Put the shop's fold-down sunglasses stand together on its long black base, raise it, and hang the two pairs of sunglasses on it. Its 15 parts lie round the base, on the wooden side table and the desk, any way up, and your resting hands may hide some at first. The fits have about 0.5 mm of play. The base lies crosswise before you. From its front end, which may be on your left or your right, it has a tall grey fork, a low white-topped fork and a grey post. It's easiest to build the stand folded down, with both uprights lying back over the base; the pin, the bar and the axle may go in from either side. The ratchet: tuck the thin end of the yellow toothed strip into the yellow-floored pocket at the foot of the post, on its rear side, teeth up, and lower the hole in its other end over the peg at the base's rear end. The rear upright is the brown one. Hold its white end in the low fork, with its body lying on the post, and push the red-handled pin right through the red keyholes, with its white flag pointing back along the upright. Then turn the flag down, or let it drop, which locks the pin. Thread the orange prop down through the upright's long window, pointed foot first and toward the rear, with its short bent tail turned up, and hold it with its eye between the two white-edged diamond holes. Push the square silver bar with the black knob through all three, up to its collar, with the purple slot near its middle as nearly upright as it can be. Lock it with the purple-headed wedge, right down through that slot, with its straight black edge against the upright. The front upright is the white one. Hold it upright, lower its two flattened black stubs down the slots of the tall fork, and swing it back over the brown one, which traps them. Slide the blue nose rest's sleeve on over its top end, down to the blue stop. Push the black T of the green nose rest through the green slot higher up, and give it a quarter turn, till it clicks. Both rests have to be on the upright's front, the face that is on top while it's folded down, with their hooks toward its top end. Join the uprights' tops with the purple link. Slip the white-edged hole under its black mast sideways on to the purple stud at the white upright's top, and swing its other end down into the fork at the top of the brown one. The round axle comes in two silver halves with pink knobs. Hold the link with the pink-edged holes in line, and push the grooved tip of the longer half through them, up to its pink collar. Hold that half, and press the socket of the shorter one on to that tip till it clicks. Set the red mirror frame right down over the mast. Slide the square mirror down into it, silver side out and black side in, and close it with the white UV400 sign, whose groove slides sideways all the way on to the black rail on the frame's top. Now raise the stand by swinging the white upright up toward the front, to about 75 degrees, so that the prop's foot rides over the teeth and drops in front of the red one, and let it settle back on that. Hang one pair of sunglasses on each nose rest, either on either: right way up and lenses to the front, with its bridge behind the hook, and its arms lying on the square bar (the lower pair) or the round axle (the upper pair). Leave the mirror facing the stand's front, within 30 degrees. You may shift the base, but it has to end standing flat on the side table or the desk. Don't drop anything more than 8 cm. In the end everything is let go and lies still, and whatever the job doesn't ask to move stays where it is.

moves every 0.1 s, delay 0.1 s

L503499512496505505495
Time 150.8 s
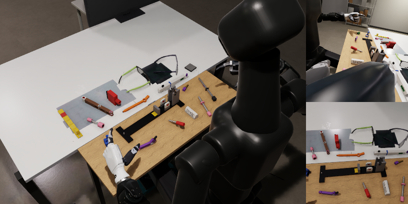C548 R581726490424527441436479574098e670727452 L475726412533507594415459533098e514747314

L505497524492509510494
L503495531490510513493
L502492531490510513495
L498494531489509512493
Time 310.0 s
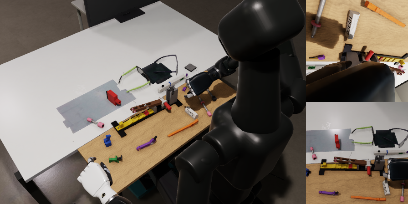C548 R541742483461591514438486423021e629673497 L454724384487549586428436525020e522744307

R521507516499511496500
R524510518498513495500
R523510516498512495500
R524511515499511495500
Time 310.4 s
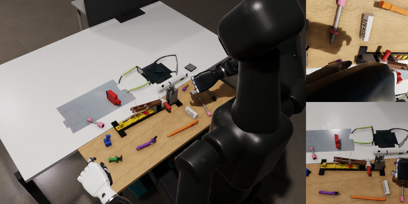C548 R547744489468593518427488432021e635673496 L454724384487549586428436525020e522744307

R527513515499512494500
R527514515499512494500
R528515514499511494500
R530516513498512494500e521507493
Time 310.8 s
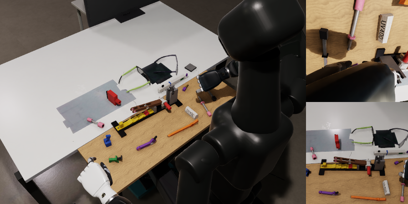C548 R558750496478595523417494445021e641674494 L454724384487549586428436525020e522744307

R531517512498512494500e521508493
R522512506498507496500
R518511503499505496500
R516509505499506497500
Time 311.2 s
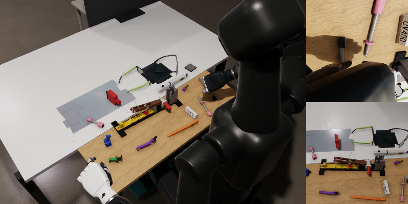C548 R565754499485596523412498453021e645675493 L454724384487549586428436525020e522744307

R516509505499506497500
R515508504499505497500
R512507503499504497500e510506496
R510505503500503498500e509507496
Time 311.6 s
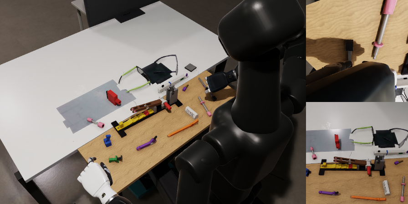C548 R570757501489597524409500459021e648676492 L454724384487549586428436525020e522744307

R510506501499503498500
R510506501499503497500
R509505502499502498500
R508504502500502498500
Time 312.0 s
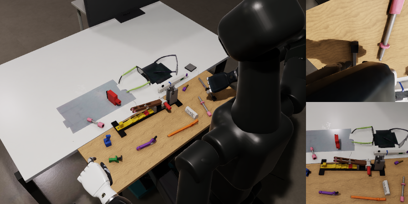C548 R572758501492597524408502461021e649677491 L454724384487549586428436525020e522744307

R506503501
R503502499e505504498
R502501500e504503498
R503501499
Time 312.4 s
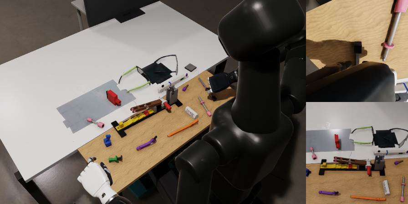C548 R573759502493597524407503463021e650678490 L454724384487549586428436525020e522744307

R503501499
R502501499
hold
hold
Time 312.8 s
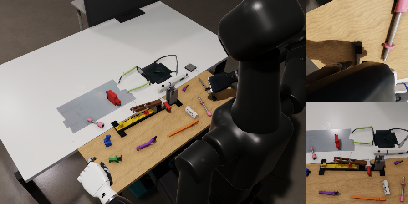C548 R574759502494597524407503463021e650678490 L454724384487549586428436525020e522744307

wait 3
R499506500
R499511500499500501500
R497512500
R497508500
R497506500
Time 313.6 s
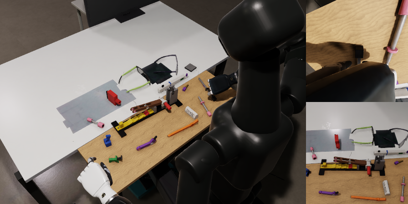C548 R574763502494597522407503463021e650680491 L454724384487549586428436525020e522744307

R497507501
R498508501e501511499
R498508501e502512498
R499509500
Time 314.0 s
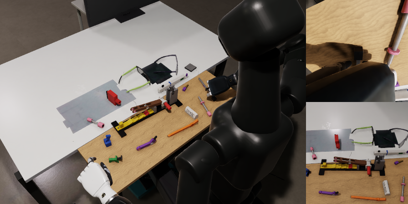C548 R573765502493597523407502463021e650683490 L454724384487549586428436525020e522744307

R500507499
R498503499
R498501499
R498501499
